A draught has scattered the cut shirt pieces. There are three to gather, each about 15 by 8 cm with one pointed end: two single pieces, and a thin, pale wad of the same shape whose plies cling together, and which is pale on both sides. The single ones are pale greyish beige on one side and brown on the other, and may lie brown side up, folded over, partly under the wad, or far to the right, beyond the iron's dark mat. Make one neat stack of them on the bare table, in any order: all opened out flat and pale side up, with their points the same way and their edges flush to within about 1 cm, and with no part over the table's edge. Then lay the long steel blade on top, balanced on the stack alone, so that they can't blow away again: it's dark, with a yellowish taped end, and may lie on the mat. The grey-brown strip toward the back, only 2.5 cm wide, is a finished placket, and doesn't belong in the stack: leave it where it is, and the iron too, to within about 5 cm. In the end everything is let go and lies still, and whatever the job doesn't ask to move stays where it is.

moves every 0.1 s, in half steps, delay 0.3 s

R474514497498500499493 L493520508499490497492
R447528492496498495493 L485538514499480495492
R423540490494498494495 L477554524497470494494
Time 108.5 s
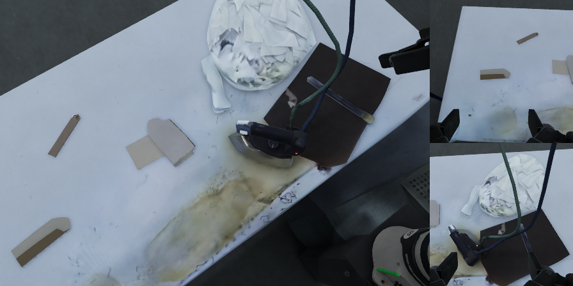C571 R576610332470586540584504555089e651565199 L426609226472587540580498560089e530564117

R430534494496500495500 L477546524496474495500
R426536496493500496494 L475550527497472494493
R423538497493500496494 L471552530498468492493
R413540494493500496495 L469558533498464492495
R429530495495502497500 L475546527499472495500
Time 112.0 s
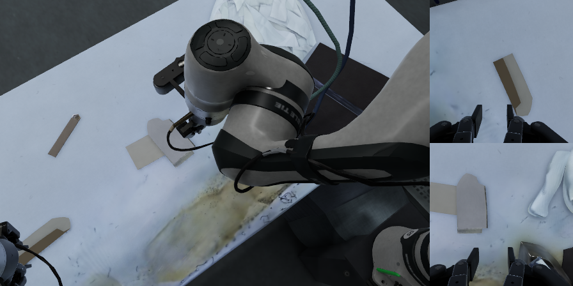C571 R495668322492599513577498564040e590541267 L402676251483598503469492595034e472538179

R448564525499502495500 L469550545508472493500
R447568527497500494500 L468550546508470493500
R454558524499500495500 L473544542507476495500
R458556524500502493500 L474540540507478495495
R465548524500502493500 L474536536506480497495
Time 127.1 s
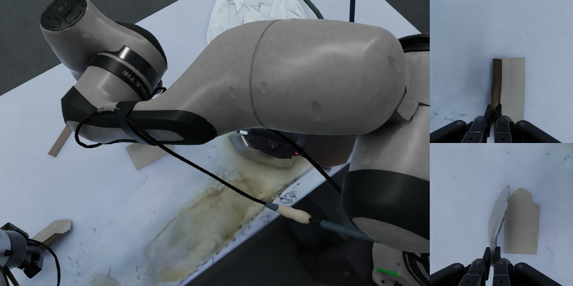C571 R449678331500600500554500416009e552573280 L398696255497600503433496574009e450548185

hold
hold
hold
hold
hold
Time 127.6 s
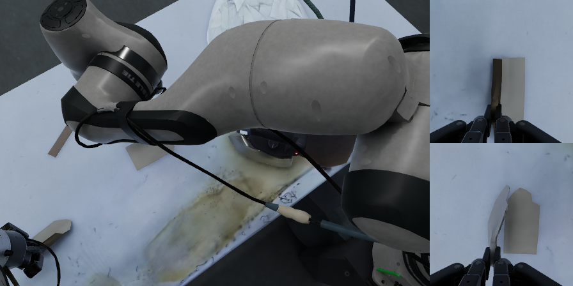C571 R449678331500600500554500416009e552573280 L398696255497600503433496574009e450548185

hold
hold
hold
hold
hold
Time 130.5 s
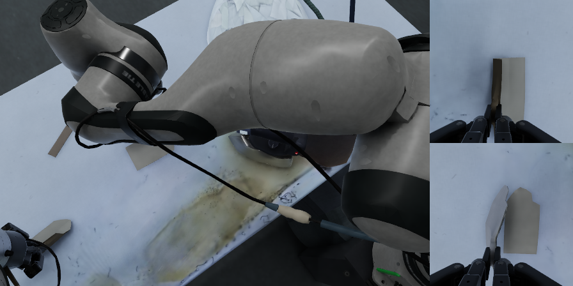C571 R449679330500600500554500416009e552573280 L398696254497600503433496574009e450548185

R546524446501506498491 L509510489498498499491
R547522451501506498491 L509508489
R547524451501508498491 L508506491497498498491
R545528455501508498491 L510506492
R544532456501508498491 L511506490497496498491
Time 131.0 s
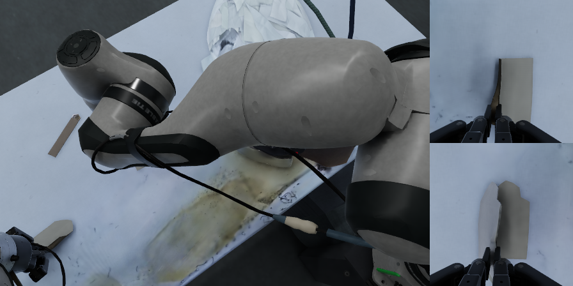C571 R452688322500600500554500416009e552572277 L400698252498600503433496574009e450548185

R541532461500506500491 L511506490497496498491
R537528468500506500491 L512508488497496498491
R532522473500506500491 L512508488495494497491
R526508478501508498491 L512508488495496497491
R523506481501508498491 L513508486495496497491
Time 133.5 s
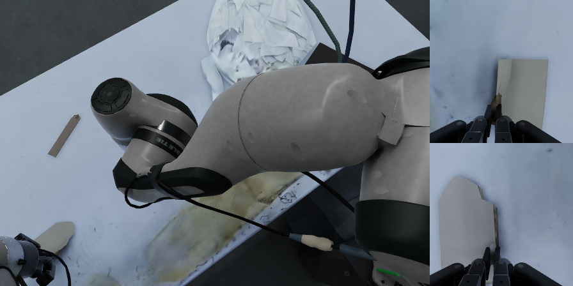C571 R460702312500600500551500414009e552570274 L404700249500600500431500573009e450548186

hold
hold
hold
hold
hold
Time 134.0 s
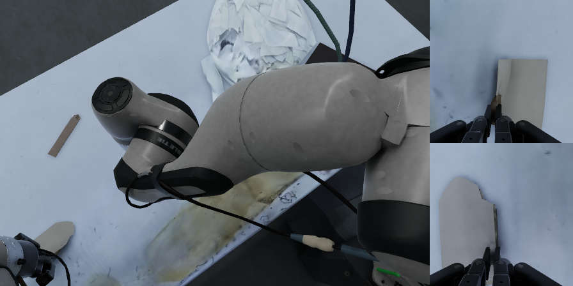C571 R460702312500600500551500414009e552569274 L403700249500600500431500573009e450548186

hold
hold
hold
hold
hold
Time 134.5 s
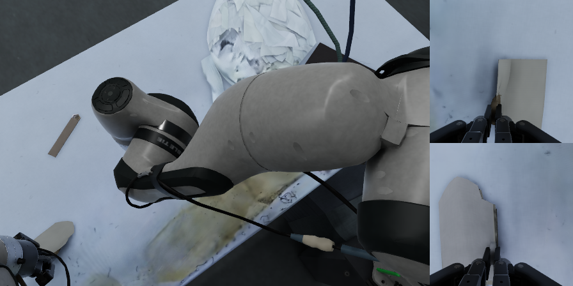C571 R460702312500600500551500414009e552569274 L403700249500600500431500573009e450548186

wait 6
R497500501500500500517 L500502500501500498517
R497500501500500500517 L500502500501500498517
R497500501500500500517 L500502500500500500516
R497502501500500500508 L500502500500500500507
hold
hold
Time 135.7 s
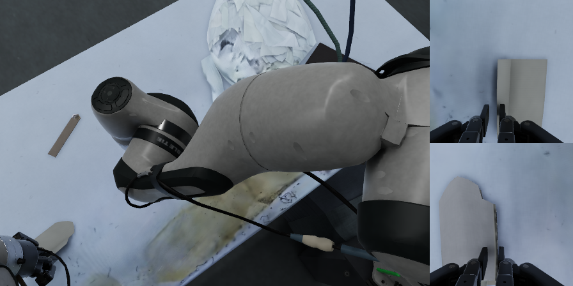C571 R461702312501600500551499414022e552569274 L403700249500600500431500573022e450548186

hold
hold
hold
hold
hold
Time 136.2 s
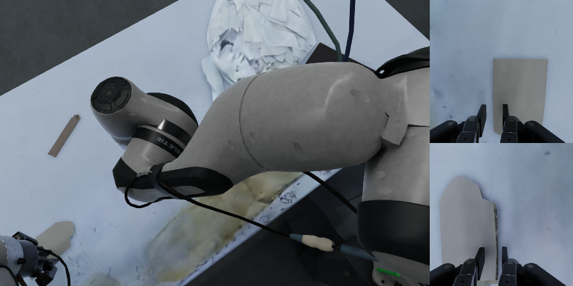C571 R460702312501600500551499414026e552569274 L403700249500600500431500573025e450548186

hold
hold
R510470499500502500500 L494496506
R519442495500504500500 L489494510
R527420493500506500500 L488492512502500501500
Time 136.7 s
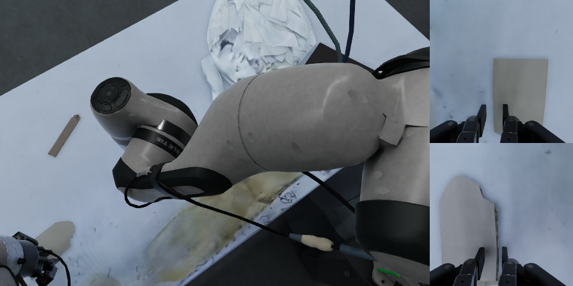C571 R460702312501600500551499414026e552569274 L404700249500600500431500573025e450548186

R552412486502512501500 L489494515
R578414481502516501500 L490494513
R599422472500520500500 L492494514502500501500
R590442474500516500500 L494496510
R592444473500516500500 L496496511502500501505
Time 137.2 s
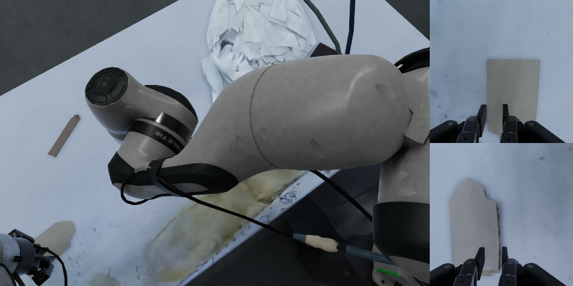C571 R461694312500600500549500413026e555565273 L401699251499600501431499573025e450548186

R595444472502518501500 L494496510502500501505
R600440471502520501500 L492496514
R582448474503516502500 L494496510
R584446475502516504506 L494496510
R587444474502518504506 L494496510
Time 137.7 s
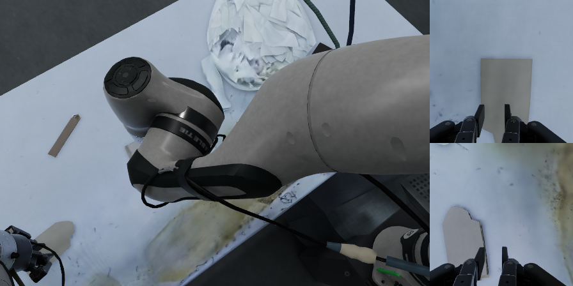C571 R473685310501600500541499409026e565554269 L400698253498600502431497573030e450549186

R597440473503520502500 L491496511500500500500
R580450477503516502500 L495496509
R585448478505516503500 L495496509
R594446478505516503500 L495496509500500500500
R603444479506518501500 L492496509
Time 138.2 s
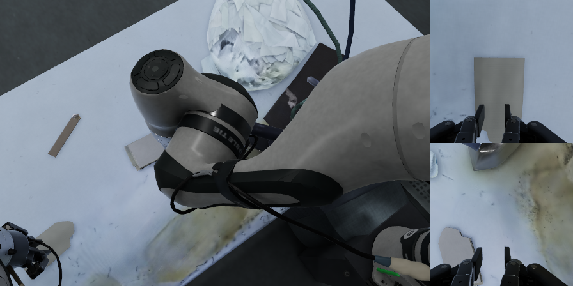C571 R485676307501600499532499405032e576546265 L398697255497600502431496573030e450549186

R586454483504514500500 L493498508
R591456483504514500500 L493500508502500501500
R597458485504516500500 L492502509
R607458488506518501500 L491502511
R616460491506520501506 L490502513
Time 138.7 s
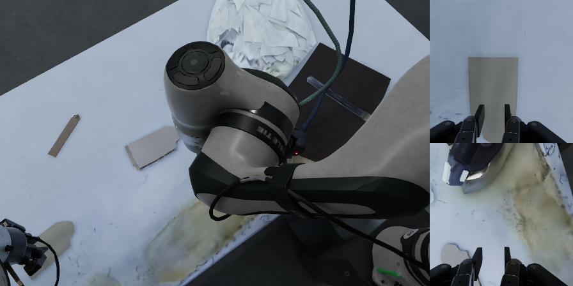C571 R496669304500600500523500403032e588540261 L397696256497600503432496573030e449549187

R621460494506520501506 L489504515
R622464497506520501500 L489504515502500501500
R625470501505522503500 L490504513
R624476503505522503500 L490504513
R624480505505520503500 L490504513502500501500
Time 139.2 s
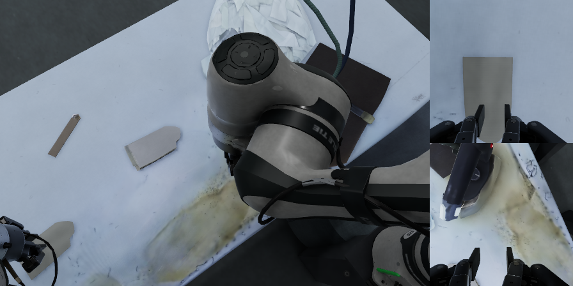C571 R512662303501600500512500401038e604536256 L396696258496600504432495573030e449550188

R623486507506520501500 L488504512
R622490509508520502500e602512428 L489502510503500502500
R619492510508520502500e595518421 L489502510
R594494506508514502500 L492502509
R592496505508514502505 L492502509
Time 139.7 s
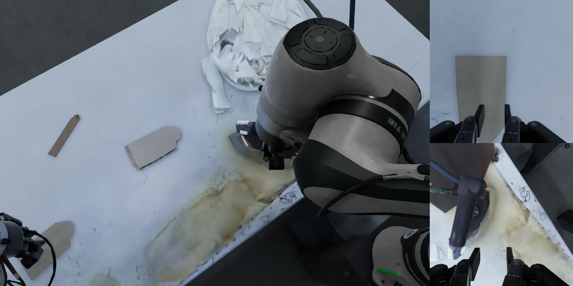C571 R531659305501600500499500400038e621535250 L394697260496600504432494573030e447551188

R595498507508514502505 L491502511
R607502511507516500500 L491504511
R587500509507512500500e548524426 L492504509
R588504512508512502500e540524424 L492504509502502504505
R589510517508512502500 L492502509502502504505
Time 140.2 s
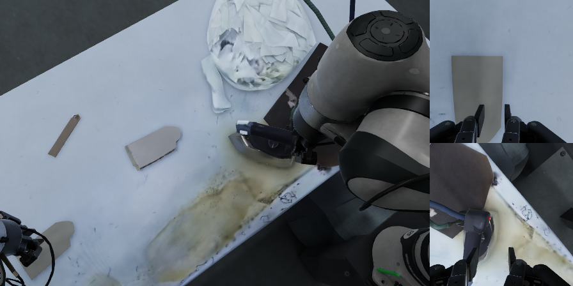C571 R546658307500600501488501401043e631537242 L393697261496600505432494573030e447551189

R597514520506514501500 L489502510
R599522525506516501500 L488502512
R600528531506516501500 L487502511
R595530532508514502500 L489504510
R588538540508514502500e484504468 L489504510
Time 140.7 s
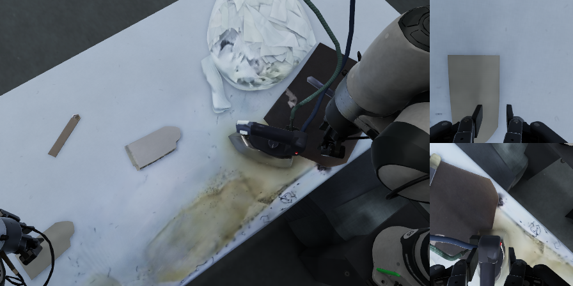C571 R561659311500600501476501403043e636540233 L393697262496600505432493573035e446552189

R582546546510514503500e471496483 L489504510
R578550548510514503500 L490502508
R574558552508514502500 L490502508
R568566554506512501500 L492502507
R565570559505512499500 L490502506502502504500
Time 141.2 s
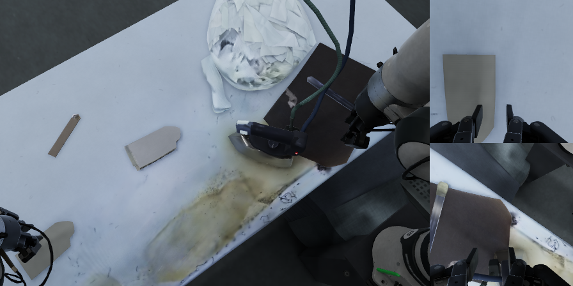C571 R576663316500600502465502406043e636541228 L392697263495600505432493573035e446553190

R548558544505508499500 L493502505
R547558546504508498500 L493502505
R549558552505508499500 L493502505
R556562563505510499500 L492502507
R549552552504508498500 L492502507
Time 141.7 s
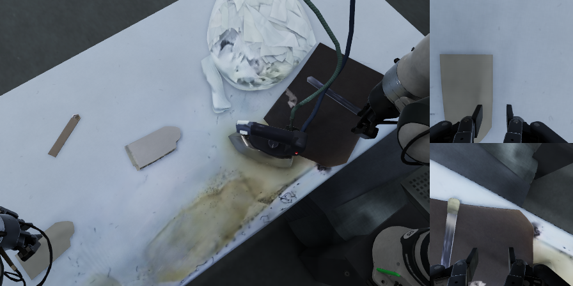C571 R588674325499600504454503411043e628537236 L391698264495600506432493573035e445553190

R550556553504508498500 L494502506
R550560557504508498500 L495502504
R552562558505510499500 L495502504
R543554549503508499500 L496500502
R539550544503506499500
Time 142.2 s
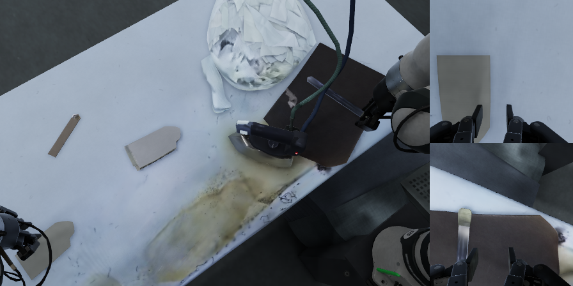C571 R595683334499600504446503416043e621535250 L391698264495600506432492573035e445553191

R532542540504506500500
R527538537505504499500
R523532532505502499500
R517528526505502499500
R515522522
